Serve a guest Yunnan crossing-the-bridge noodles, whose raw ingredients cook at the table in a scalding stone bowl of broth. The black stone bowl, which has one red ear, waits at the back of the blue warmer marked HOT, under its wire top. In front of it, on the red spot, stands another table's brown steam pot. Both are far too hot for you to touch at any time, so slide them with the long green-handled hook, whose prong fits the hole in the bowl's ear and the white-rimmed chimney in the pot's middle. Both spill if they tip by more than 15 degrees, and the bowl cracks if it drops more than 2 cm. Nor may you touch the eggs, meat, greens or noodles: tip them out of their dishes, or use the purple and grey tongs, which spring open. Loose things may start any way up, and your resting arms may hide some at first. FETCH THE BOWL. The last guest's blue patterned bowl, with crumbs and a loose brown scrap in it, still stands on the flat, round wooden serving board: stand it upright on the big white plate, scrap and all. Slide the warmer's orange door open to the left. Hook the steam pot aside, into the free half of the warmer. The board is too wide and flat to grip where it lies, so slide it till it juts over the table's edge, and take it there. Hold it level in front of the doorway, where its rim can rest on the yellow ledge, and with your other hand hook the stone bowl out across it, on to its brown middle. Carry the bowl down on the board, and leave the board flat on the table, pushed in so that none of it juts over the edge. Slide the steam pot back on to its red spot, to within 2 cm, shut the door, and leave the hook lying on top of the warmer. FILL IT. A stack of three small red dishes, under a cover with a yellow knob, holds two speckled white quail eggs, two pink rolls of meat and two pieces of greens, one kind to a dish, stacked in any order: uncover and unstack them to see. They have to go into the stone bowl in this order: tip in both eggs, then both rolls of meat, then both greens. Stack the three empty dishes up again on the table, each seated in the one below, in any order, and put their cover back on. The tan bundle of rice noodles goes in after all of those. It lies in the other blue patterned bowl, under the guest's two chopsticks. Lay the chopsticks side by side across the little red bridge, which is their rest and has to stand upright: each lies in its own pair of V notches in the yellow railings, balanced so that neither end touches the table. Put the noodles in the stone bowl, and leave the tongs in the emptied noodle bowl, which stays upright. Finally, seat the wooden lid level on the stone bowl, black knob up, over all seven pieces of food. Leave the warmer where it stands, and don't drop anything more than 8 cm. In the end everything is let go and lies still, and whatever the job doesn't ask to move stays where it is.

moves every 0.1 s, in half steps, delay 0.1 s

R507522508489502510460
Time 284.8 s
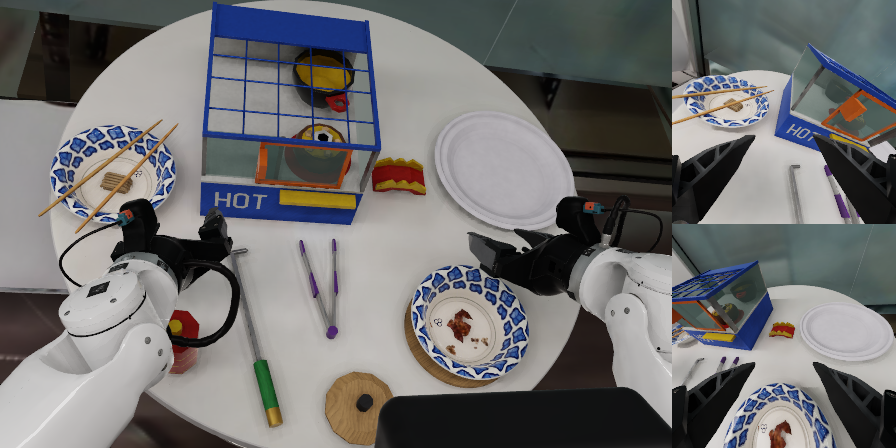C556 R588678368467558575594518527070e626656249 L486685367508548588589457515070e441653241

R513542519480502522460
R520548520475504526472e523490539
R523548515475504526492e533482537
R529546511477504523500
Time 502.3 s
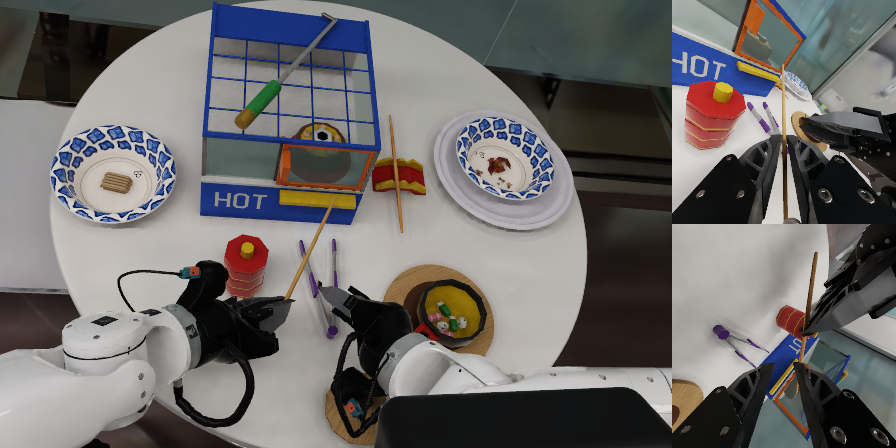C556 R532689346445549567436423504022e638633296 L522691343569538561569442458004e422630259

L511510507499500498496
L509508507
L507508508
L507506506
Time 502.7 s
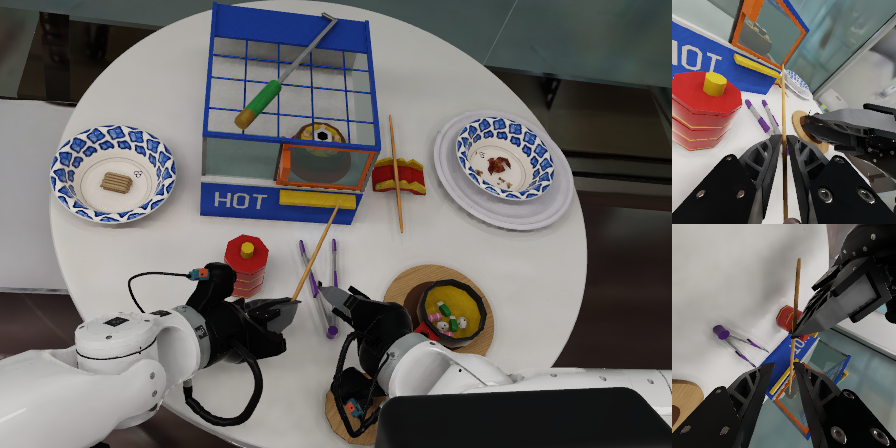C556 R532689346445549568436423504022e638634295 L525694344570538561569441458004e424633260

L507506506
L507506506
L504502505
hold
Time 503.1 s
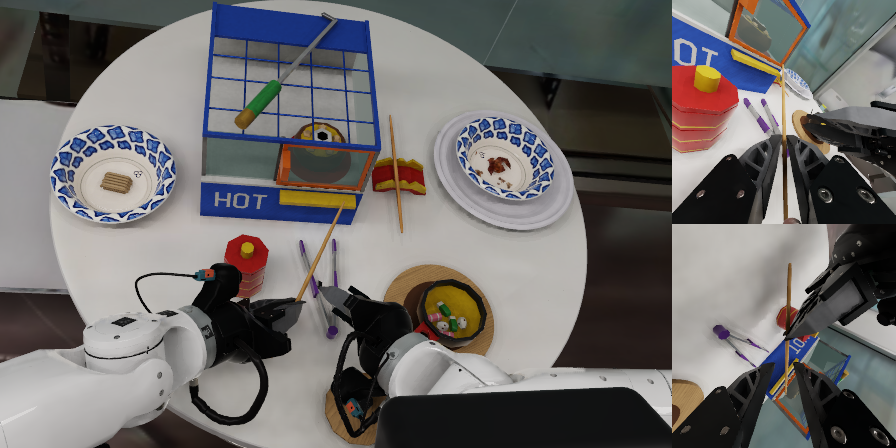C556 R532689346445549567436423504022e638634296 L526695344570538561569441458004e425635261

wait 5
R491504512
R482510521
R485504516
R486504514
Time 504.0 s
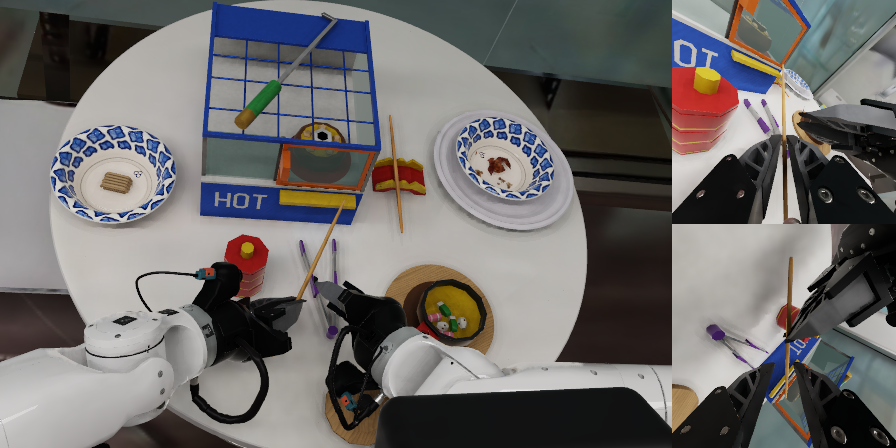C556 R531690348445550568436423504022e636635297 L526695345570538561569441458004e425635261

R484506514
R485506516
R489502510
R490502508
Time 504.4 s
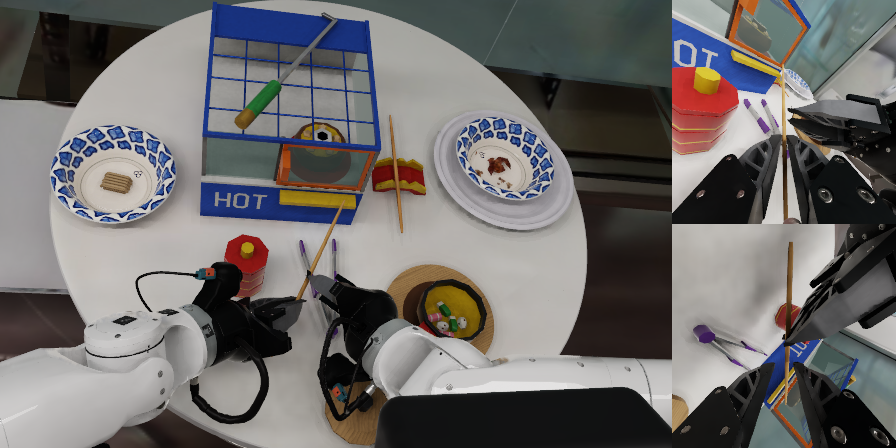C556 R529692351446550568436423505022e634637298 L526695345570538561569441458004e425635261

R489502506
R488502509
R488502509
R488504509
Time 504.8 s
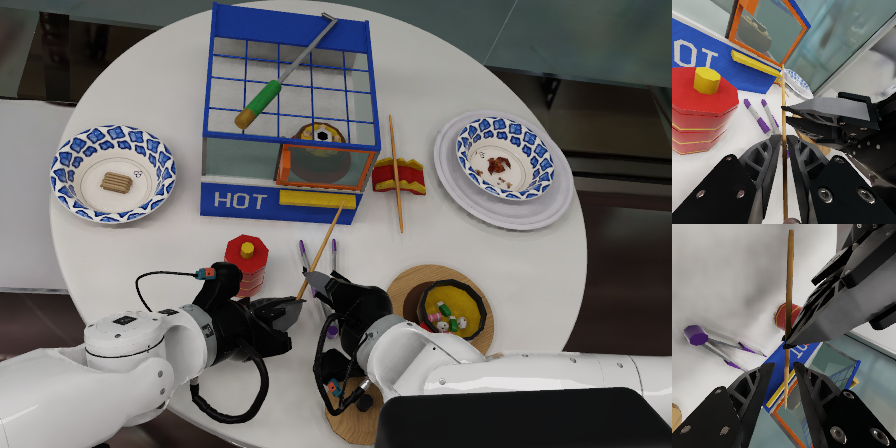C556 R527693353446550568436424505022e633637299 L526695345570538561569441458004e425635261

R491502505
R494498502
R494498500
R494498500
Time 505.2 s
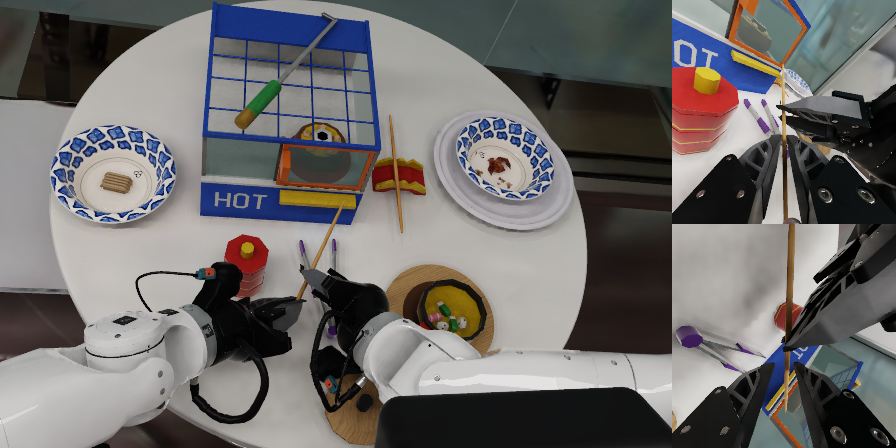C556 R527694354446550568436423505022e632638299 L526695345570538561569441458004e425635261

hold
hold
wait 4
R500500500500500500478
R500500500500500500478
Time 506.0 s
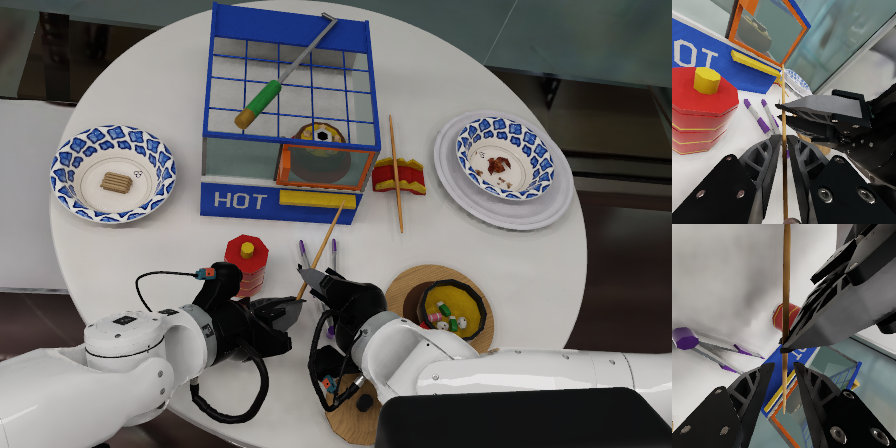C556 R526693354445549568436423504015e632638300 L526695345570538561569441458004e425635261

R500500500500500500491
hold
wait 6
L500500500499498498518
L500500500499498498518
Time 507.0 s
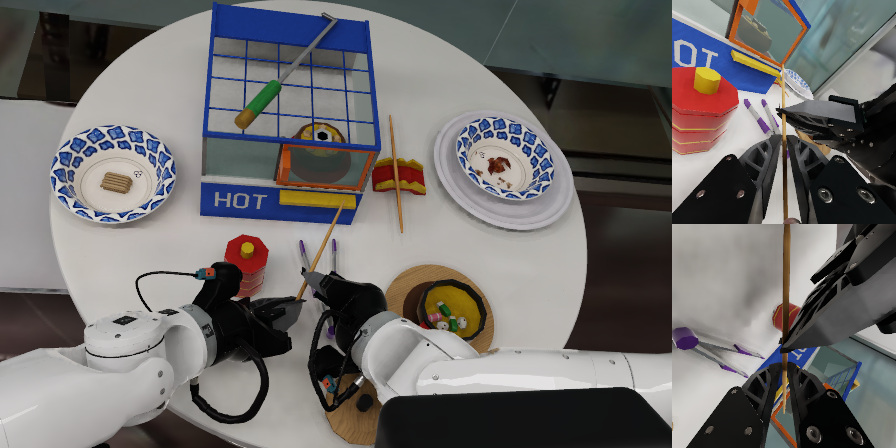C556 R526693354445549568436423504003e632638300 L526695345570538561569441458006e425635261

L501500497500500500513
L499500498
L499502498
L500502500
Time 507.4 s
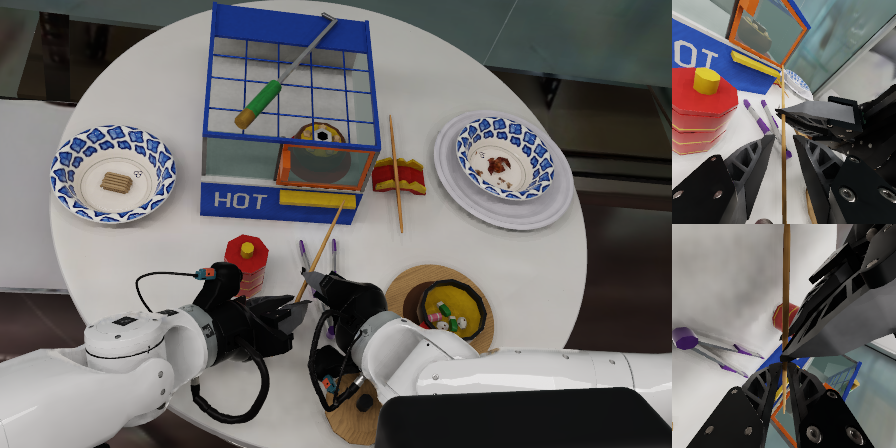C556 R526693354445549568436423504003e632638300 L526695345570538561569441458021e425634260

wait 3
L478490480
L458478462
L462482467
R529488498495498493497 L492490490500492506500
R556476496493494488497 L511496507500486513500
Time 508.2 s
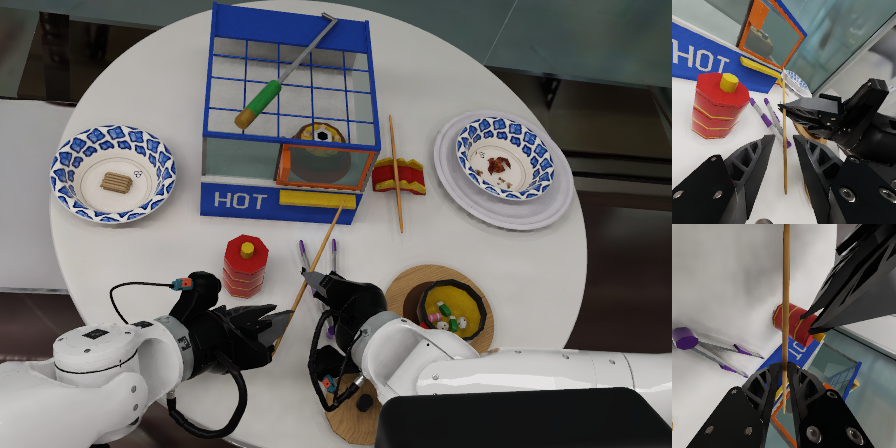C556 R527693354445551567435424505003e633637299 L520692340568539562571442459021e421629257

R568466501493492486497 L522492507502486512500
R542478499495496491497 L513496502501492508500
R542480510497496491497 L513500502501490508500
R556484514493492486497 L514504508501486515500
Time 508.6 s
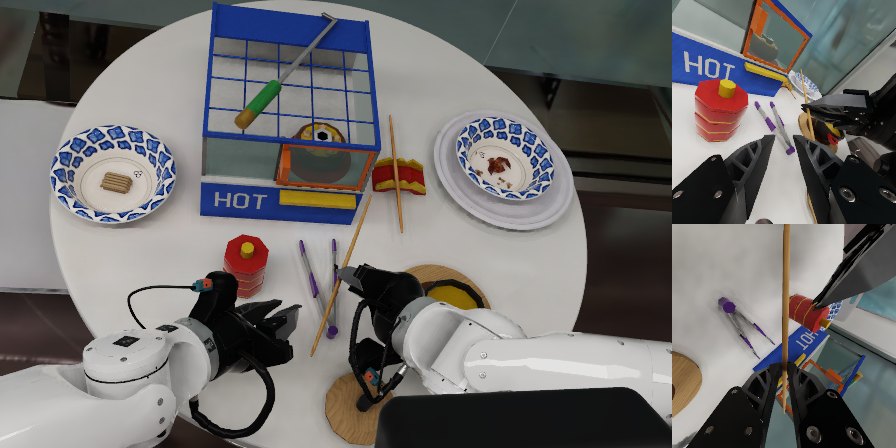C556 R537689353447558561429430505003e641627296 L522692342558544569579449466021e423631258

R574476526494492483497 L524500506500486513500
R544484516497496491497 L514498503500492506500
R541488525497498492497 L513500506501490508500
R551492528493492488497 L510504511501484515500
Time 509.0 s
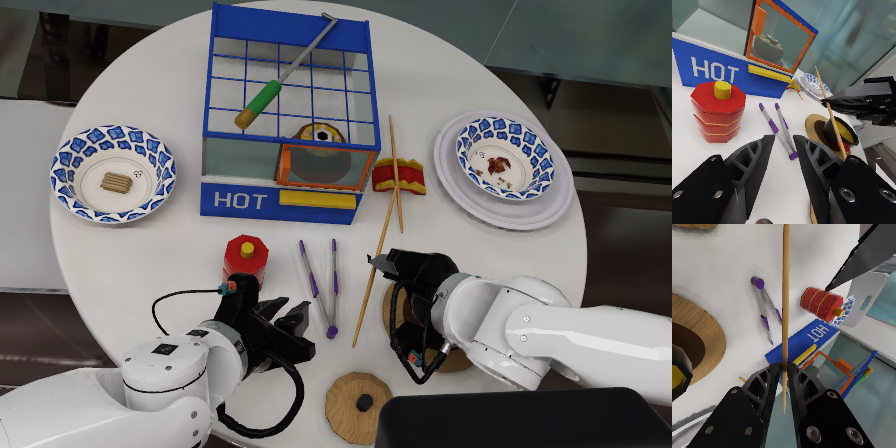C556 R548686356449566556423436505003e647619293 L524693344547548574586457473021e427636260

R568488547495494485497 L522502509501486515500
R543490531497498491497 L515500505501492508500
R537494538497498491497 L514502508501492508500
R542502544493492486497 L510508516501486515500
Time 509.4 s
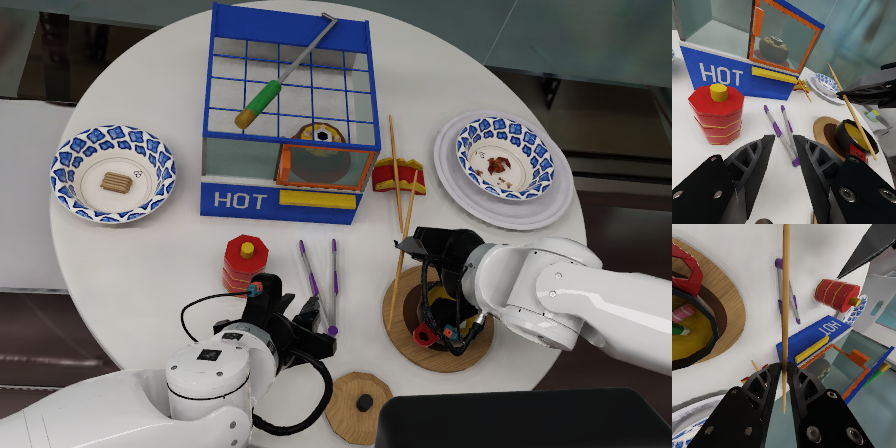C556 R557685363452572550418443504003e649614291 L526693346535552578592465482021e432643263

R555498563494494483497 L518508515501484515500
R533498539497498491497 L512506509501490508500
R520502544497498492497 L514508510501492508500
R518510555494494489497 L511514519501486515500
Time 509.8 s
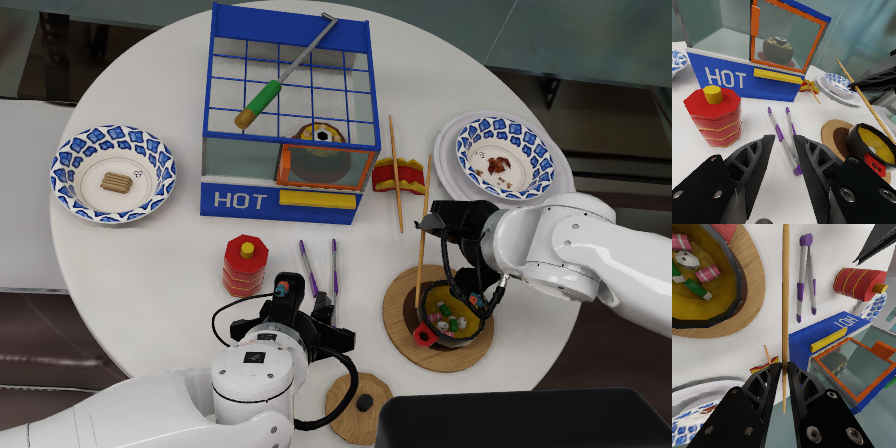C556 R565685371457578545413451502003e648612293 L529695348523554581596474490021e440649267

R527508573496494489497 L520516520502484516500
R517504547497498492497 L511512513502492510500
R511508547495498493497 L511514513499492509500
R504516558495494491497 L510518522501486515500
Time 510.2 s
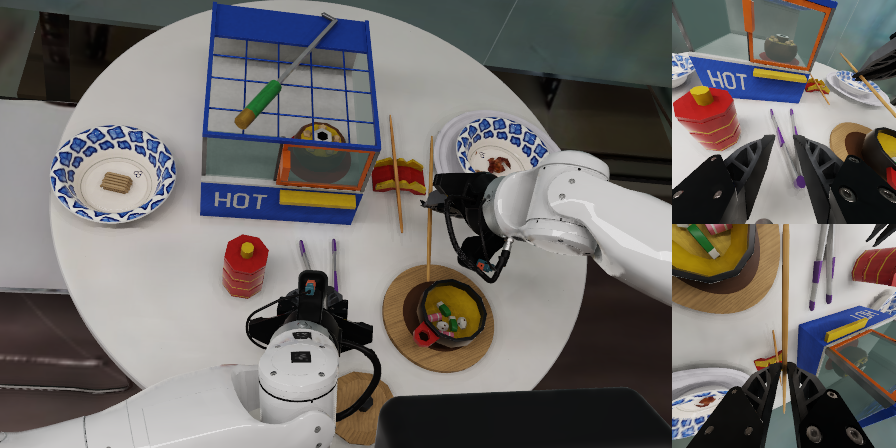C556 R568687382461583540410457501003e644614300 L531698352511555583599483499021e450655271

R510516573496496489497 L519518523502484516500e572534510
R506510545497498492497 L509514514500490511500e547524495
R505516543497498492497 L507520514499488509500
R505528554494494489497 L506524523500484513500
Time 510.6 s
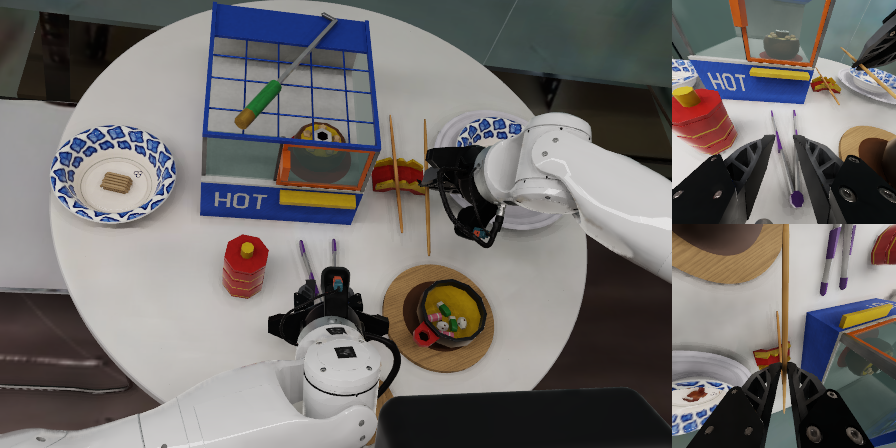C556 R569690393464586536407462499003e638617308 L534701356498554584599492508021e461660273

R502528563495494491497 L515524524500486513500
R503518544495498493497 L508516516502490510500e551516494
R505522530 L502508506501496504500e529514481
R501524527499498496497 L497508499
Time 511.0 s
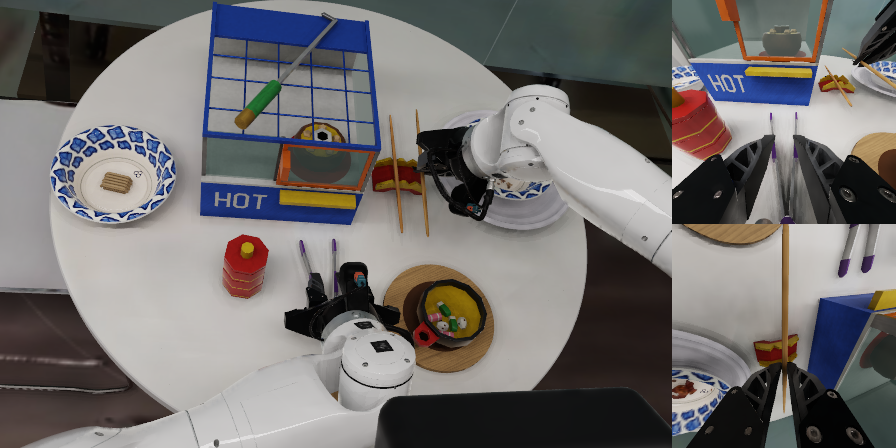C556 R569695403468589532406467497003e629619315 L536704360487553584599500516021e471662275

R502526523 L498504501
R501520521499500496497 L500502500
R502516516 Le513510478
R498512513499498498497 Le516512473
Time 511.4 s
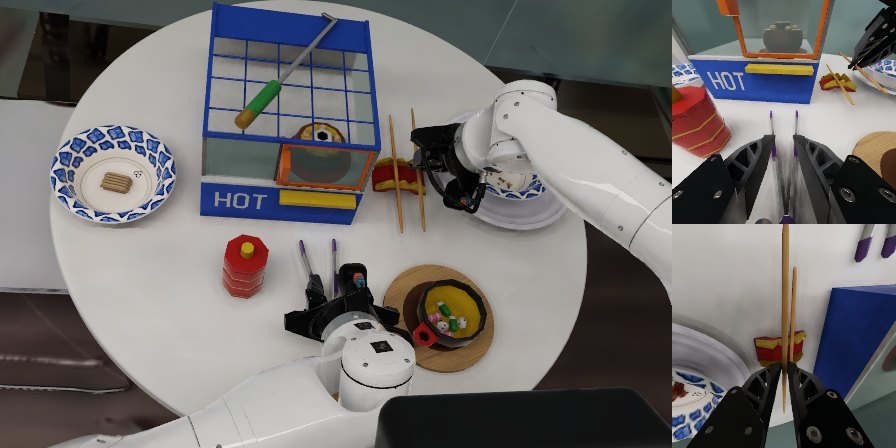C556 R569699408470590530405469497003e624620318 L536704360487553584599500516021e472663273

R502510510 L497504497
R502508510
R501508508499500498497e487492511
R501508508e485490512 Le514508480
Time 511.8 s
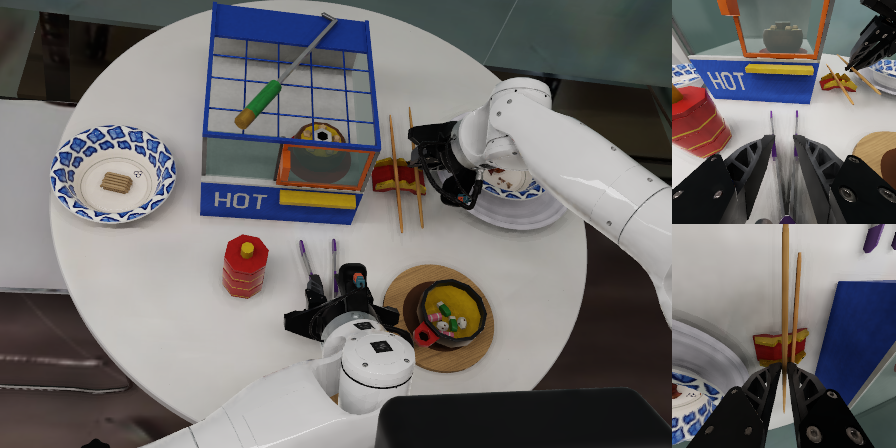C556 R569701410470591530405469496003e621621320 L536704360486553584599500516021e474665269

R502508510499498496497 Le516510475
R502506506 L499502496
L499500498
hold
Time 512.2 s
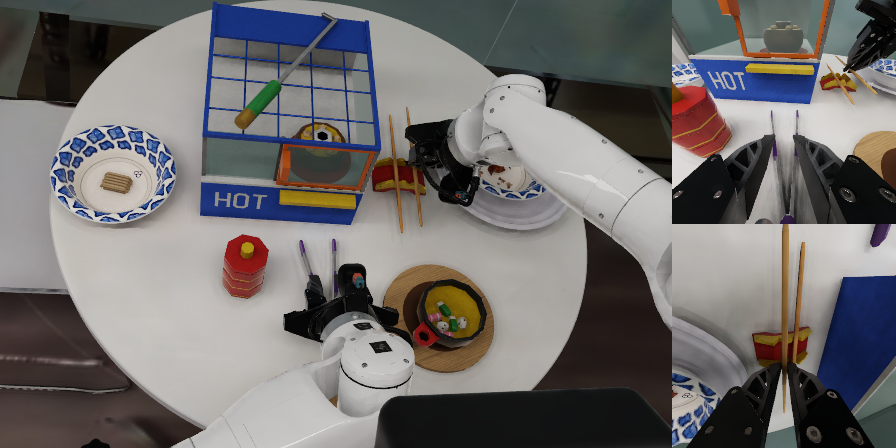C556 R569702411471591529404471496003e619620322 L536704360486553584599500516021e475666267

hold
hold
R502506499 L501504504500500500529
R502512499500502500497 L500508506500502500529
R502516499 L499514509500502500516
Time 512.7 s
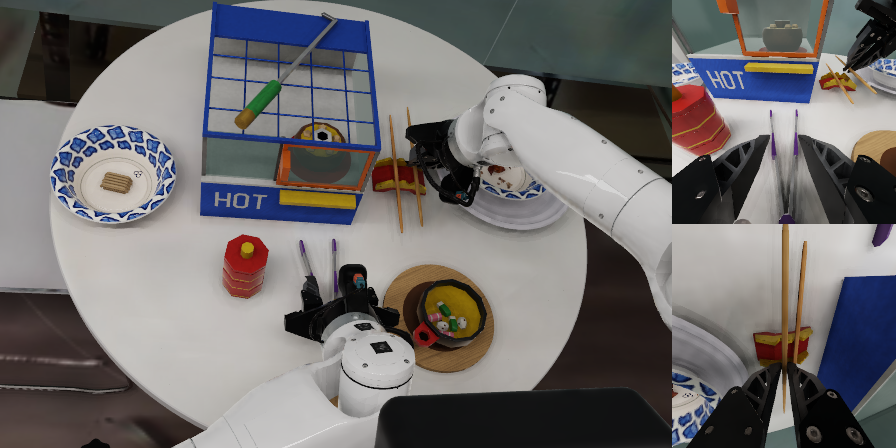C556 R569703411471591529404471496003e619620322 L536705360487553584599500516040e476666266

R501516497 L497518510e511504490
R502512499 L498518505e514506486
R499510498 L497520499
R499508498 L498516501
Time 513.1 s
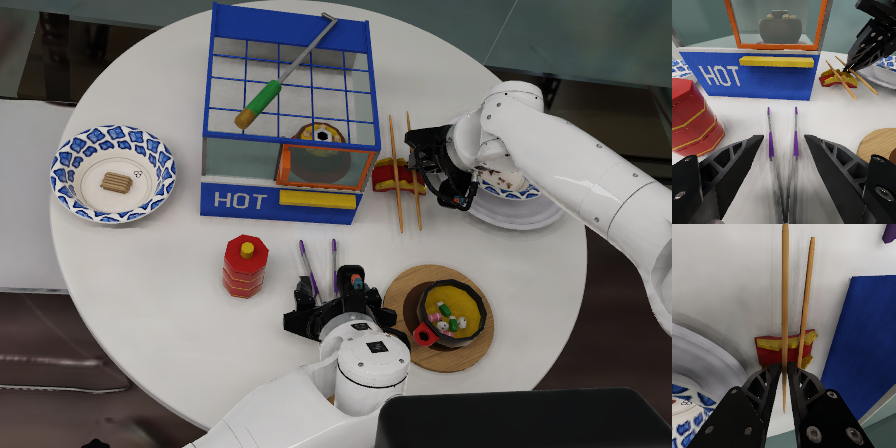C556 R570705411471591529404471497003e618621322 L536708361488553584599500515049e477666265

R499508498 L498512501
R500508500 L500512500
R500508500 L500512500
R500510500 L501514497e511504490
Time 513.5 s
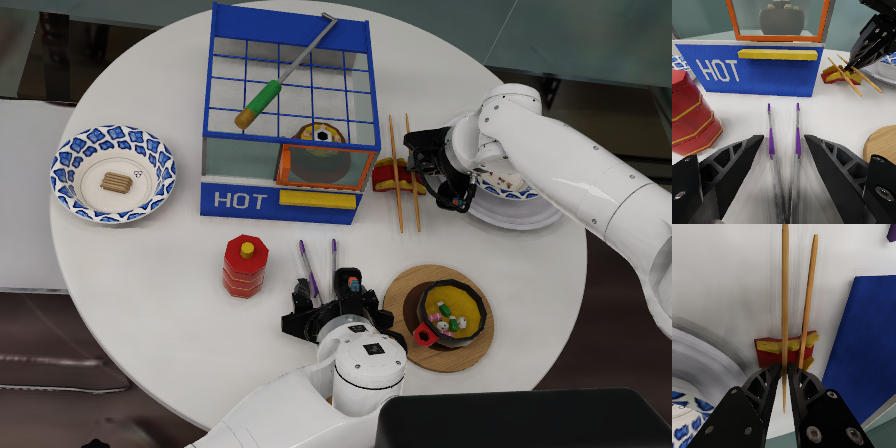C556 R570707411471591529404471496003e618621322 L536710361487553584599500515049e477666265

R500506500 L501508497e511504490
L499506498
hold
hold
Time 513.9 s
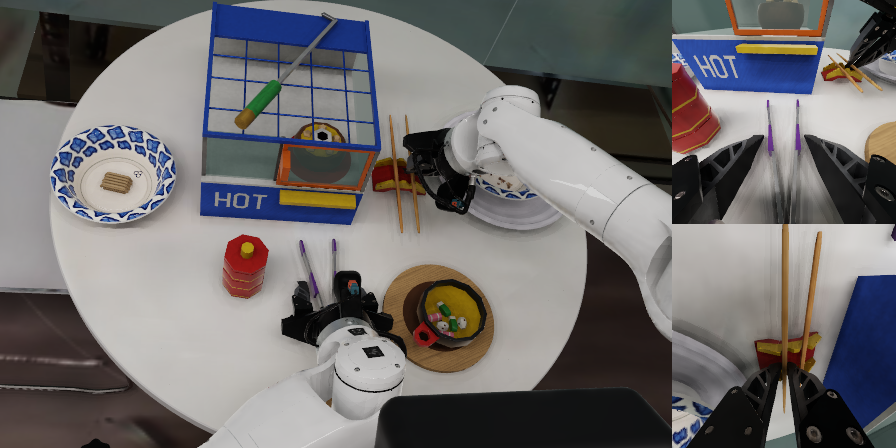C556 R570707411471591529404471496003e618622322 L536712361487553584599500515049e478667263

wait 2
R499502498500500500514 L498500501500500500483
R499502498500500500506 L498500501500500500483
L498500501500500500490
hold
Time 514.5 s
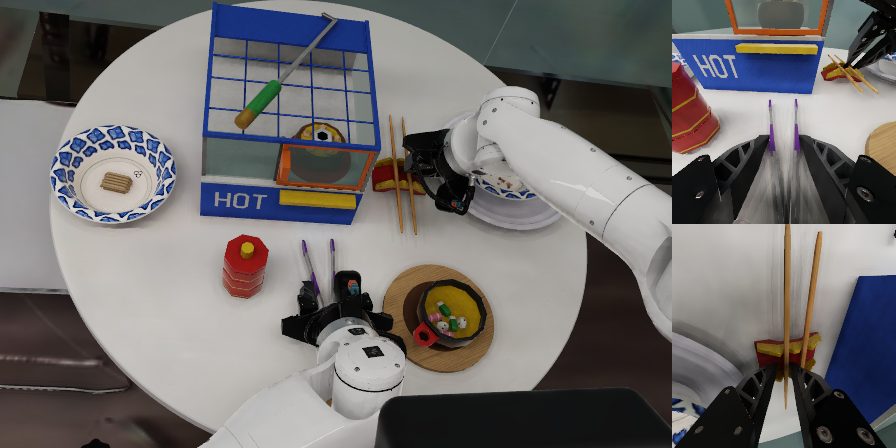C556 R570708411471591529404471497010e618622322 L536712361487553584599500515034e478667263

R500488500
R502478499
R503474503
R503484503
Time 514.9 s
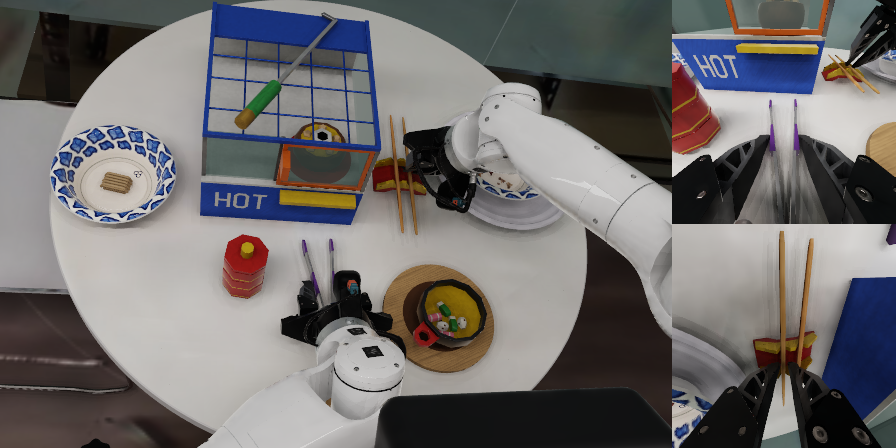C556 R570705411471591529404471496008e618621322 L536712361487553584599500515033e478667263

R503486501
R502486499
R503484501 Le507502491
R503484501 Le509502490
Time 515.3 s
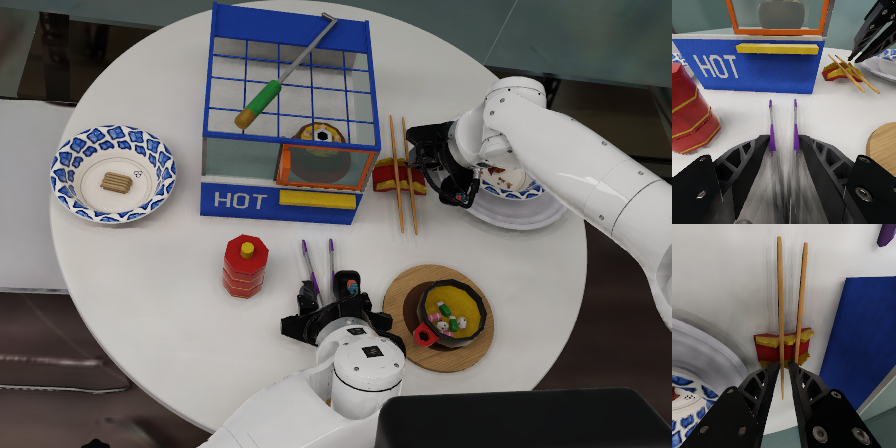C556 R570703411471591529404471496008e619620321 L536712361487553584599500515033e478667263

R503484503
R503486501
R503492501
R503496501
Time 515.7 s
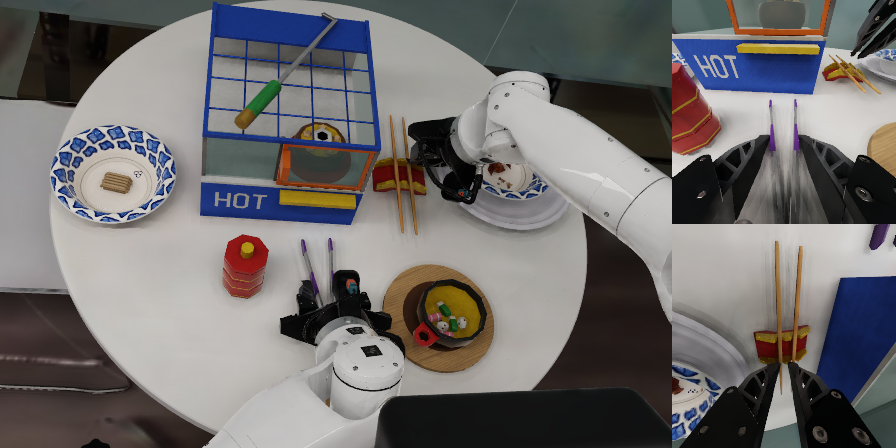C556 R570701411471591529404471496008e620619321 L535712361487553584599500515033e479667262

hold
hold
R503496501
R503496501
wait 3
R500500500500500500532 L498472494
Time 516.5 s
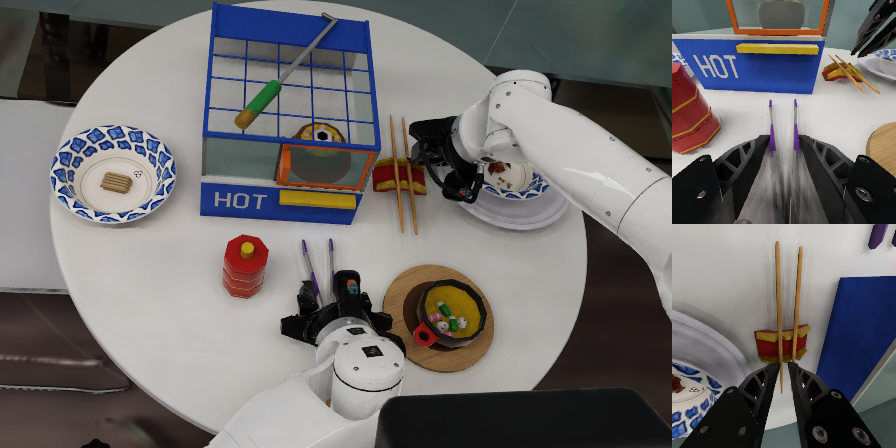C556 R570700411471591529404471496008e620619321 L536712361487553584599500515033e478667262

R500500500500500500532 L496446489499502503500
R500500500500500500519 L494440483495518504500
L489450476492532507500
L473448474492534507500
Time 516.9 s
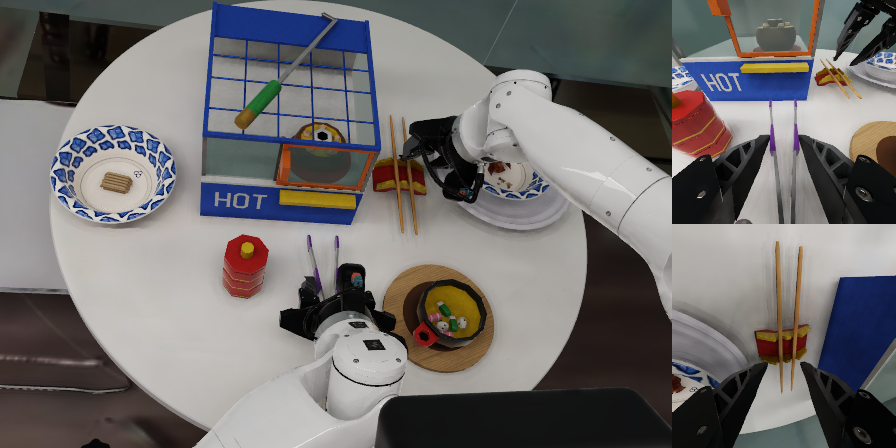C556 R570700411471591529404471496039e620619321 L535703358493556583600504505033e474667261

L467442474492532507500e425482487
L474458488497518503500e457488492
R505474468496506501500 L469462486494520502500
R511448436491512503500 L453458477489532506500
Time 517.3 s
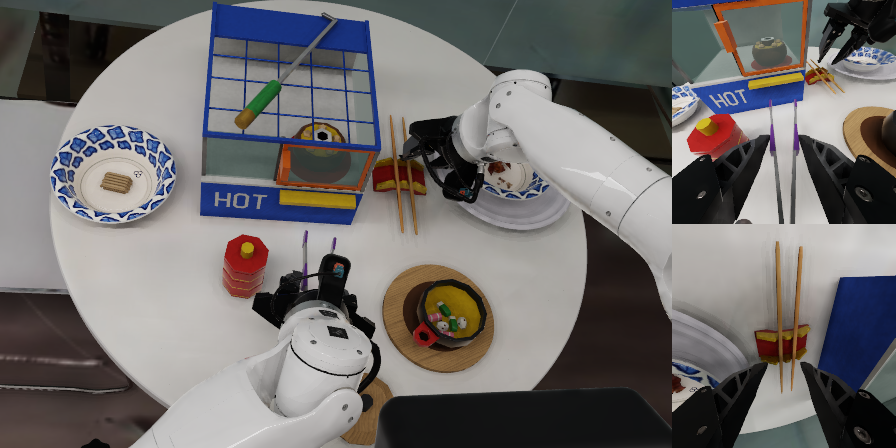C556 R570699410472592529404471498039e622618321 L530695353508561579599508485033e460663259

R507446431491510503500 L442448487494528507500
R500458436492508503500e544470473 L450452491493524505500
R500470442494506502500e534474477 L459462492494522502500e418436526
R504478447489510500500 L449458495495522504500e406416528
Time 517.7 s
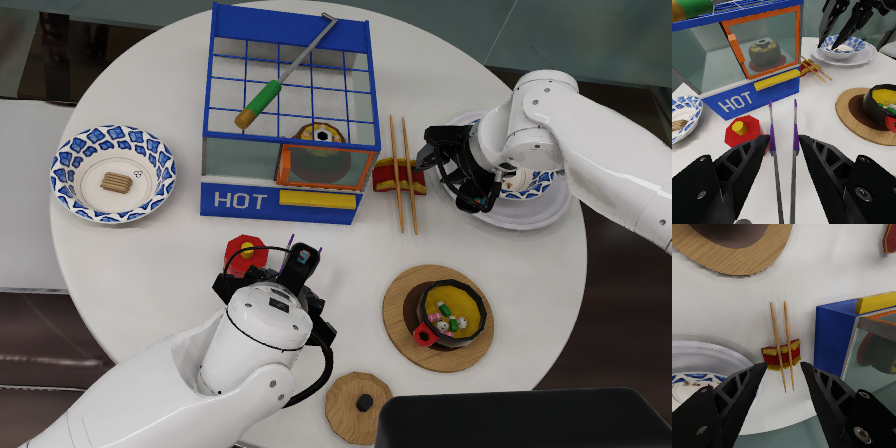C556 R572690397472593525405469507039e632613315 L520687349521567571593509464033e444654259

R502482446484516502500 L443458489494526507500
R496482455486516503500 L449458493496522506500
R499484451486518503500 L442464500494522507500
R498486443482518504500 L437466502491524505500e435390503
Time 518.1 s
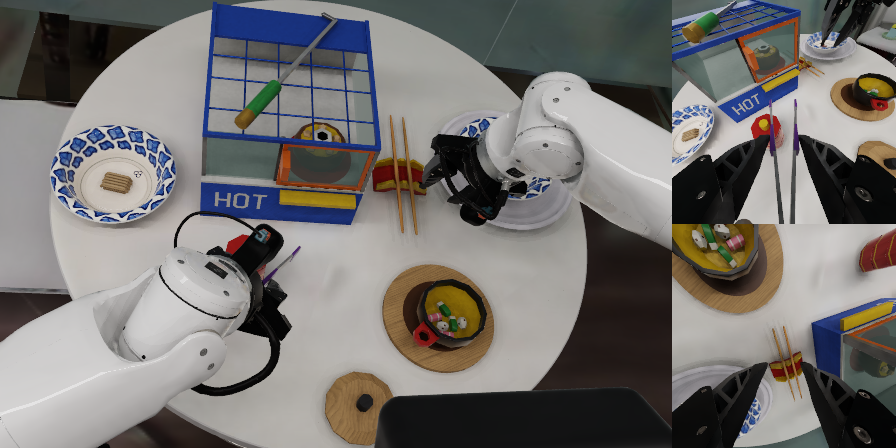C556 R572686386473595518407470522039e636611312 L510680346531572562585509447033e428638262

R497488452486516503500 L438470510496518506500e447396500
R496490448486516503500 L437480514494520507500
R494492436482518504500 L433486516492524507500
R497494446486516503500 L432486523495518508500
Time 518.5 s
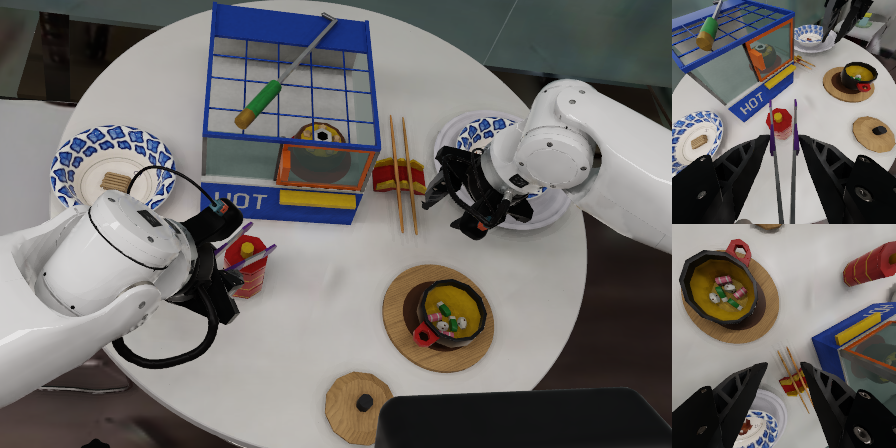C556 R571684374472596510412471537039e639610309 L499675347539576551573508432033e419620262

R492498443486516503500 L439494526497516514500
R489500434482518502500 L437498532498520518500
R489502440484514504500 L445498529497516516500
R488506445486514503500 L444502533497514516500
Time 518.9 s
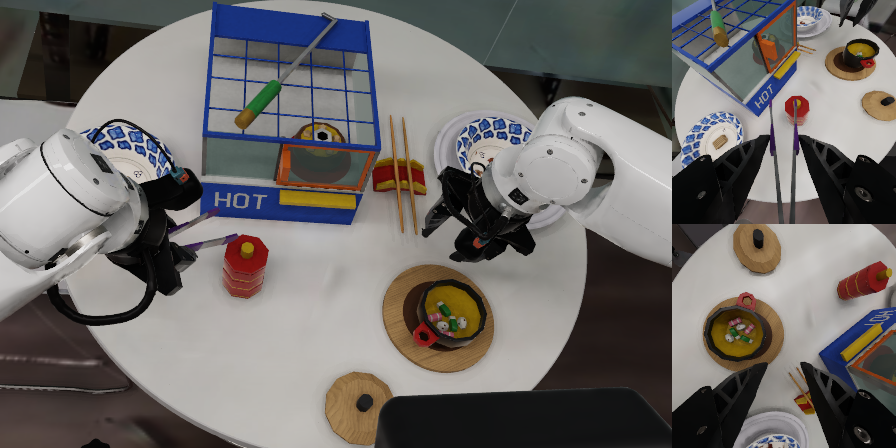C556 R570683362471596502418474551039e641609306 L487674352538582543561512422033e417614263

R486510437484518502500 L442506538497518516500e502478529
R483512436484516504500 L440506541499516515500e503478531
R482514440486514503500 L441510543498516518500
R481516441485516501500 L446514545497516516500
